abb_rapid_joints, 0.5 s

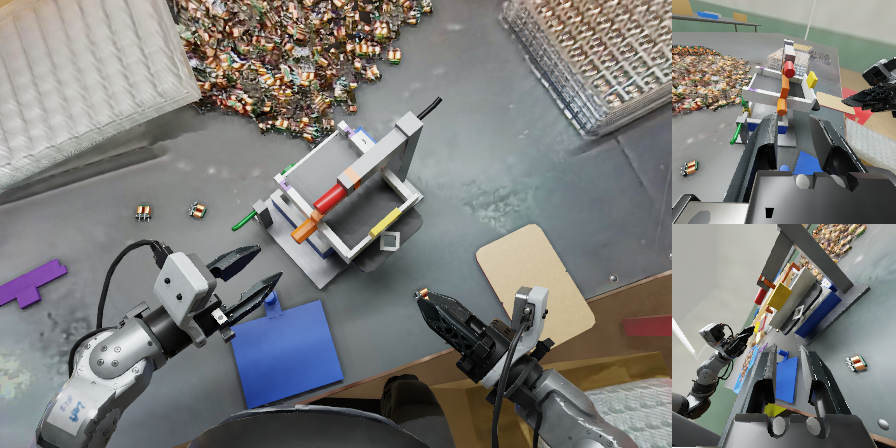R joints 21 -52 17 -25 85 6 27, 198 -102 109, 67 73 -14, 34 -46 -82, 25. L joints 15 48 4 -41 -43 23 -23, 230 84 141, 63 -74 -23, -74 -66 13, 34. Camera 107 3 718, 28 0 -96, 2 -100 0
T_ROB_R: MoveAbsJ [20.6,-51.6,16.6,-24.6,85.1,6.3,27.1], vmax, fine, tool0;
T_ROB_R: g_MoveTo 24.8;
T_ROB_L: MoveAbsJ [15.3,47.9,3.9,-41.2,-43.2,22.6,-23.3], vmax, fine, tool0;
T_ROB_L: g_MoveTo 33.7;

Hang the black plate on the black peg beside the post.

T_ROB_R: MoveAbsJ [15.8,-31.4,21.7,-8.7,100.0,15.5,35.0], vmax, fine, tool0;
T_ROB_R: g_MoveTo 24.4;
T_ROB_L: MoveAbsJ [16.3,44.3,-2.1,-38.1,-25.3,13.8,-22.2], vmax, fine, tool0;
T_ROB_L: g_MoveTo 34.0;
